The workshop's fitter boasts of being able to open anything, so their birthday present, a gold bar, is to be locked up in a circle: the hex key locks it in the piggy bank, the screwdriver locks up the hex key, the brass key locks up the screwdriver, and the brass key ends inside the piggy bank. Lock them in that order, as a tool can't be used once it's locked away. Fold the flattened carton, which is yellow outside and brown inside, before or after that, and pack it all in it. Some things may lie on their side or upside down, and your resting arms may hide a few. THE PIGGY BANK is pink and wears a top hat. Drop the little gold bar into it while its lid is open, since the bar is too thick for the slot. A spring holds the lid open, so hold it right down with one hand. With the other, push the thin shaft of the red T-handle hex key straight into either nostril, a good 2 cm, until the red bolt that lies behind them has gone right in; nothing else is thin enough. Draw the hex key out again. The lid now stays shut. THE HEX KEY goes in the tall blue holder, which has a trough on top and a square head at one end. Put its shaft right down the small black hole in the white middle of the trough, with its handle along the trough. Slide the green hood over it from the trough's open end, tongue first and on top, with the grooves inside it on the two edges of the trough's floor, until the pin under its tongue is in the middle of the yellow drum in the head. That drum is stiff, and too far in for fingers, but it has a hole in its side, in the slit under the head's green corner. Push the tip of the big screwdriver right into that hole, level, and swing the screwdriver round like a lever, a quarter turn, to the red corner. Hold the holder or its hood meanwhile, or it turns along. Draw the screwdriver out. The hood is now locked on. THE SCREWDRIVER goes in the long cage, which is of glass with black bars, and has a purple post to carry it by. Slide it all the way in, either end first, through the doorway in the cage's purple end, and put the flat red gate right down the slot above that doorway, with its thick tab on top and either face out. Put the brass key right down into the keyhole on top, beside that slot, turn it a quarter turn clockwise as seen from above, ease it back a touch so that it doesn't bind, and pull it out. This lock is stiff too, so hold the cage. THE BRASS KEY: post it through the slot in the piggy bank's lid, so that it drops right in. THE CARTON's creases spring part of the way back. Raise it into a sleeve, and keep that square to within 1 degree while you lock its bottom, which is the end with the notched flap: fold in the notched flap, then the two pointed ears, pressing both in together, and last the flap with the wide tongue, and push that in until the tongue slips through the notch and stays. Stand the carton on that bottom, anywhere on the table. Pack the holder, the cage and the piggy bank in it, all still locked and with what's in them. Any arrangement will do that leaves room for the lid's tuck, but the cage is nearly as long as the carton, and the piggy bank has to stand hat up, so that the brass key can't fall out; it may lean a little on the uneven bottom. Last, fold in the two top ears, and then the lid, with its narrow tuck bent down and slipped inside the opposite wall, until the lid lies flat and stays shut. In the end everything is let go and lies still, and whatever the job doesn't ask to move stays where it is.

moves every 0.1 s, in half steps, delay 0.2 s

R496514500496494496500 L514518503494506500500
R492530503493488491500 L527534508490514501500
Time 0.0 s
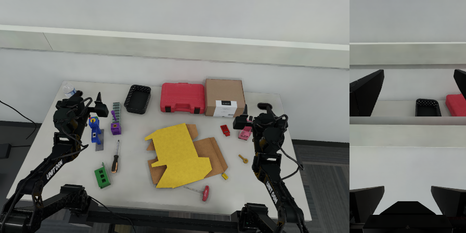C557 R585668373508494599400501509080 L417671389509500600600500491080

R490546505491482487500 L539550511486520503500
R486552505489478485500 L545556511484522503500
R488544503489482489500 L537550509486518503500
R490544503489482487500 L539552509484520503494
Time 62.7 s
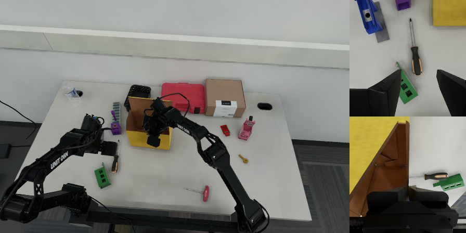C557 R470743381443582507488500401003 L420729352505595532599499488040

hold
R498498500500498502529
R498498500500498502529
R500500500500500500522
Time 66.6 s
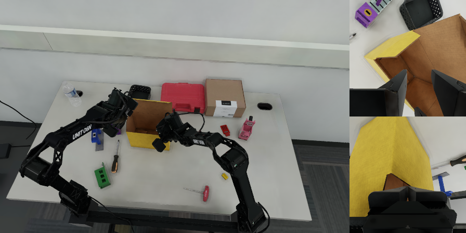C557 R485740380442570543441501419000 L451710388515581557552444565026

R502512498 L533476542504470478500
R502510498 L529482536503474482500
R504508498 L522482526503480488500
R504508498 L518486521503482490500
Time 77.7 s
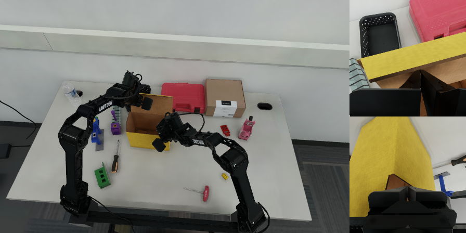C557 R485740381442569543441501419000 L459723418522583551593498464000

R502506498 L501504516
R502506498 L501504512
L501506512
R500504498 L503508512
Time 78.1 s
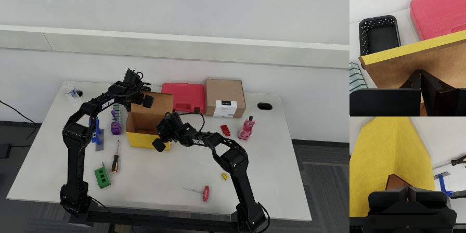C557 R485740381442569543441501419000 L460724422522583551593498463000

R500506498 L501506510
L501506512
R502504500 L499506512
R502506498 L501506508
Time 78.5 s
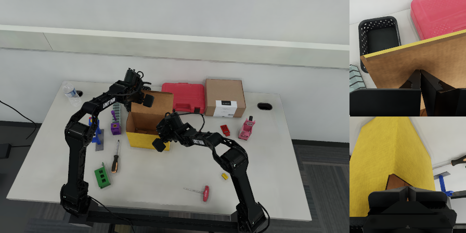C557 R485740381442569543441501419000 L460725424522583551593498463000

R502506498 L502502506
R500504498
hold
R502504500
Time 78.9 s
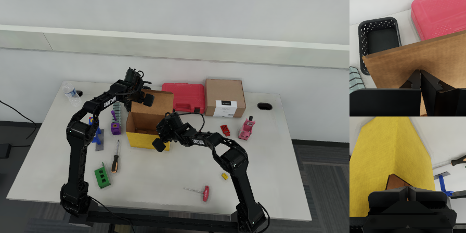C557 R485740381442569543441501419000 L460726426522583551593498463000

R502504500
R500504498
R500504498
R500504498
R502506498
hold
R500504498
hold
R502506498
R502506498
hold
R502504500
R502504498
R502504500
R502504500
R502504498
hold
hold
R502506498
R502504498
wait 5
L501510514
L502522526
L503528532
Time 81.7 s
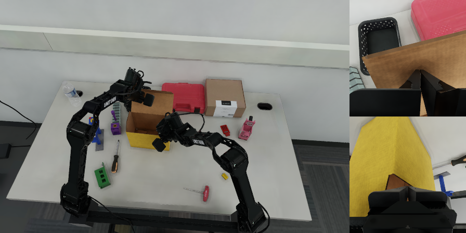C557 R485740381442569543441501419000 L460726427522583551593498463000

L504532530
L503520518
L499504510
L500478494
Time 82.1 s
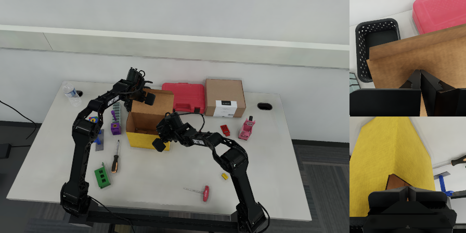C557 R485740381442569543441501419000 L461732432522583551593498463000

L499460482
L491462465498500500500
L490470455494500502500
L487492443488500505500
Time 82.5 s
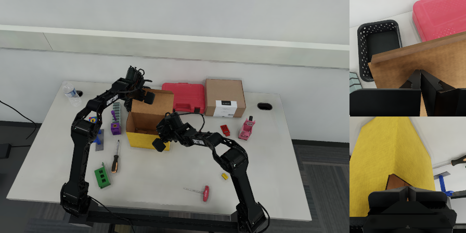C557 R485740381442569543441501419000 L460726428522584550593498463000

L483506435486500505500
L480518429486500505500
R502506498 L480522429484500505500
L489512459490498503500
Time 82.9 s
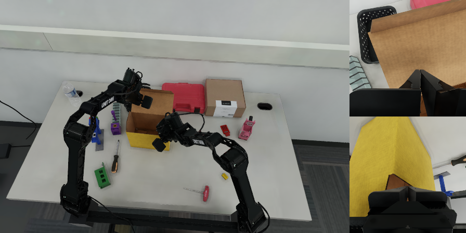C557 R485740381442569543441501419000 L457726416520588543593498463000

L489512457490498505500
L485516443488500505500
L489512459492500503500
L487512461492500503500
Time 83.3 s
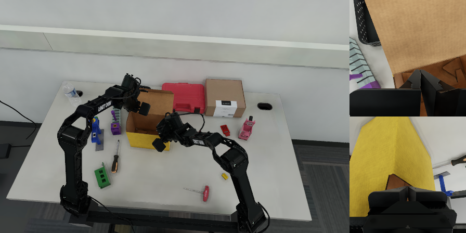C557 R485740381442569543441501419000 L454729406517592536593498463000

L484514453490500505500
L476516456490500505500
L476512470492500503500
L473508488
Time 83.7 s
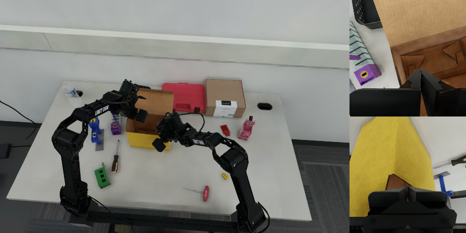C557 R485740381442569543441501419000 L451731397514594531593498464000

L470506498
L470506502
L472506502
L472510502
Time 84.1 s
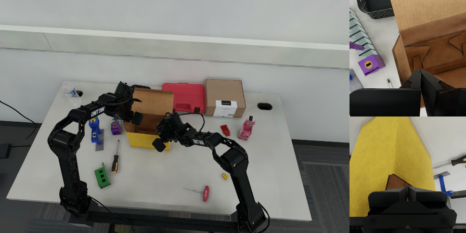C557 R485740381442569543441501419000 L445732396514595529593498464000

L472510502
L474514502
L476518502
L478518502
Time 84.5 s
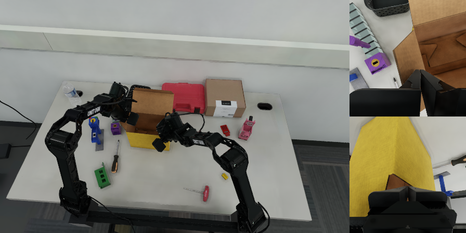C557 R485740381442569543441501419000 L440734397514595529593497464000

L480520502
L488508501
L494496500
L502474500
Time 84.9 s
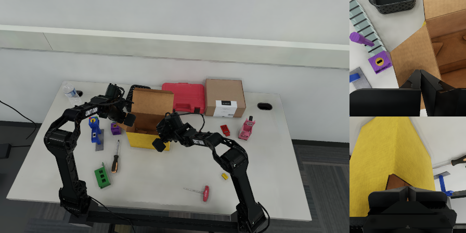C557 R485740381442569543441501419000 L436737397514595529593497464000

L506460498
L508462499
L506474498
L502486500
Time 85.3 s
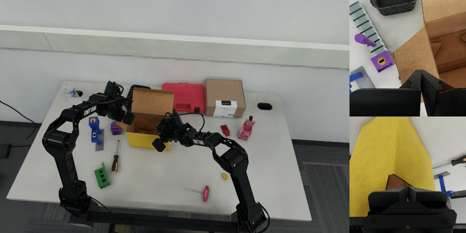C557 R485740381442569543441501419000 L437731397514595529593497463000

L500496500
hold
hold
hold
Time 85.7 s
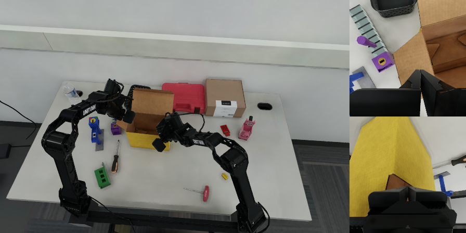C557 R485740381442569543441501419000 L437730397514595529593497463000

R504490498 L500500480504508500514
R508478493 L503498464506516498506
R509464487 L506502443508524493506
R511452485 L509502431507528491500
R505456492 L506502449508522495500
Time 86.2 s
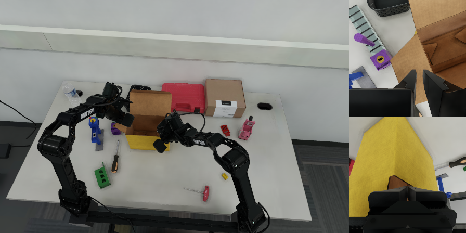C557 R487739378443571541441500419000 L438730390519593531589496455005

R508460477 L504500450508522495507
R513456457 L505500437509526493507
R511460461 L508502443508524493500
R517468461502504502500 L508502443508524493506
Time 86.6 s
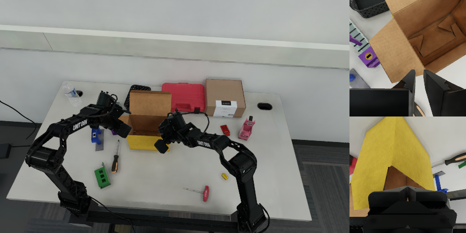C557 R489732372443571541441500419000 L439729378529590532580495440013

R524470452 L507498435508526493506
R523476460 L506500443506522494500
R531486488500508500514 L506502443508524493506
R547494508500516500510 L507500435509526491506
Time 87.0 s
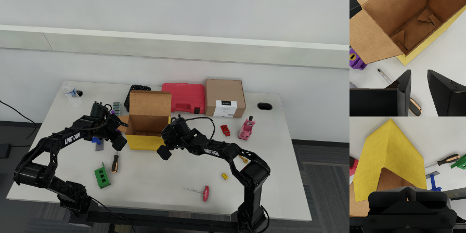C557 R494727363444571542440500420000 L440729367539587530569494427019

R543496511500514500508 L507502441508524493500
R544500525500514500511 L506500449506520496500
R551502538500518500511 L506500447506522496500
R560506547498520500507 L505502441508524493500
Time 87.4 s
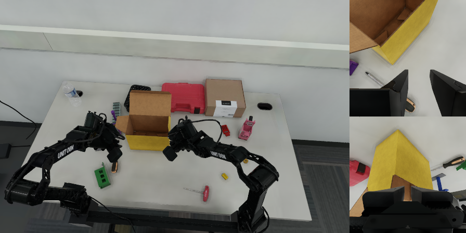C557 R502728365449573546433500426014 L441729356548583528557495418024

R536502529500512500500 L503502462506516496500
R536502527500512500513 L504502470504512496500
R549504532500516500513 L503498466504514496500
R566508543500522498508 L507502455504518496500
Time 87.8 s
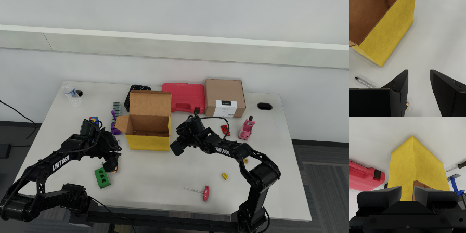C557 R513731372456574550424499434029 L442729347555580525545497411024

R538500527500514500500 L504500472504512498500
R538500525500512500512 L501500484502506500500
R552504528500516500512 L501498488502504498500
R569506535500520498507 L501502486502506498500
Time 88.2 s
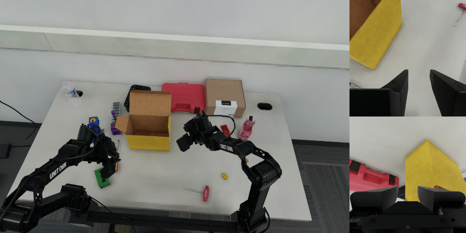C557 R522733376461576553419499442038 L443729342558578522539498408024

R542502523500512500500 L501500490
R542502521500514500512 L502500496
R554504524500516500512
R570508529500520498508
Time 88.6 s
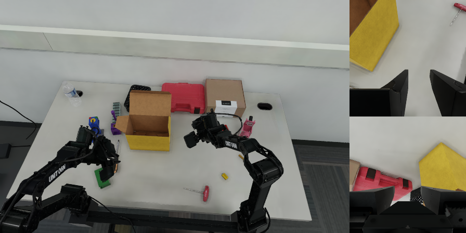C557 R532735380468577555413499451049 L443729340559578521536498407024

R546502520500514500500
R545502516500514500513
R558504518500516500512
R574508518498520498508
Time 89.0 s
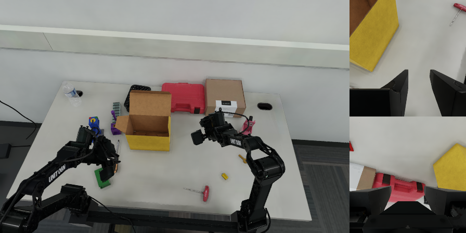C557 R543738383475579556408499461061 L443729340559578521536498407024

R547500514500514500500
R545500512502514500509
R559506511500516500508
R575508512498520498505
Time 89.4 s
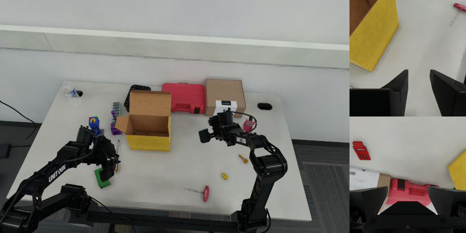C557 R556740385483580557404499473073 L443729340559578521536498407024

R547502510500514500500
R547500508500514500500
R559504505500516500500
R574510502498520498500
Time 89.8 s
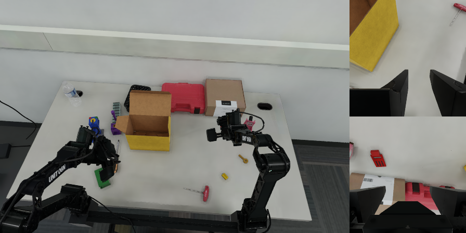C557 R565742386488581557402498482076 L443729340559578521536498407024

R548502504500514498500
R547500506502514500500
R559506505500518500500
R577510504498522500500
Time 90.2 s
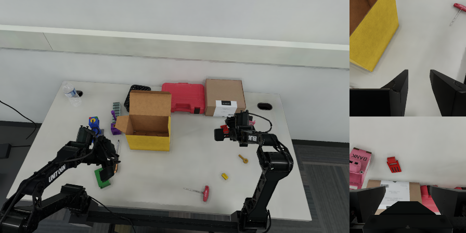C557 R577745385495583556400499492076 L443729340559578521536498407024

R571512514498522500500
R570516525500522498500
R566514529500522498500
R559518533500520498500
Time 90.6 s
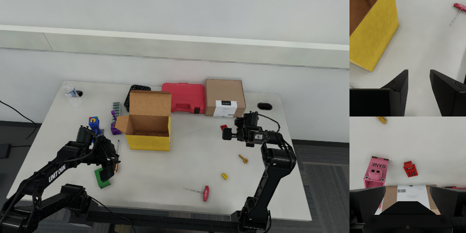C557 R591750386503585553400499508076 L443729340559578521536498407024

R551518538500518500500
R545518535500516500500
R536512529500512500500
R524502518502508498500
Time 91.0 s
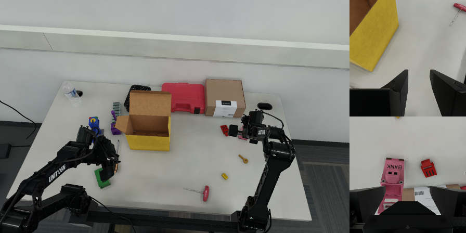C557 R601755392510586550402499520076 L443729340559578521536498407024

R519502515502506498500
R519502517502506498500
R518502519502506500500
R517502515502506500500
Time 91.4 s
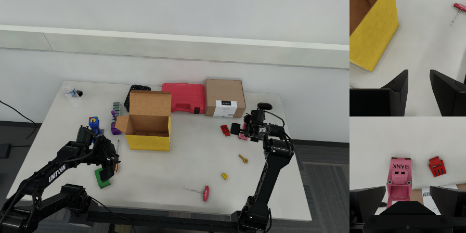C557 R605758394513586549403500525076 L443729340559578521536498407024

R513498513
R513496511502504498500
R511496513
R511496511502504498500
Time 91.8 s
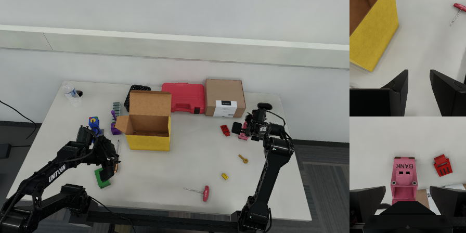C557 R607759395514587548404500527076 L443729340559578521536498407024

R509494511
R509494511504504500500
R509494509
R505492508
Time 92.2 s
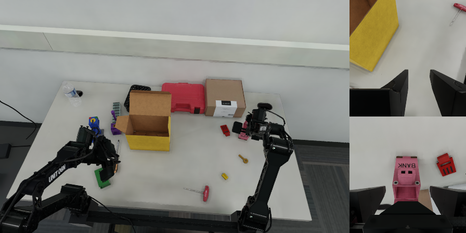C557 R608760396515587547404501529076 L443729340559578521536498407024

R503490508
R502492506
R503492508
R505490508
R505490508
R502492506
R503492508
R503492508
R503490508
R502490506
R502490506
R502492506
R505490508
R503490508
R503490508
R502490506
R504490506
R505498514
R508506521
R508510527
